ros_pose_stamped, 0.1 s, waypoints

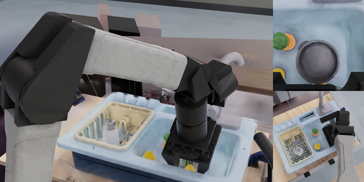R 321 -171 49, 37 2 -93, 0 -100 -2, 44. Camera -241 -310 520, 82 37 -44, 41 -91 0
pose: {position: {x: 0.3210, y: -0.1711, z: 0.0491}, orientation: {x: -0.982, y: 0.001, z: -0.190, w: 0.008}}
gripper: {position: 0.0443}

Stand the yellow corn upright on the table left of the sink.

pose: {position: {x: 0.3238, y: -0.1723, z: 0.0490}, orientation: {x: -0.981, y: 0.001, z: -0.195, w: 0.004}}
gripper: {position: 0.0448}
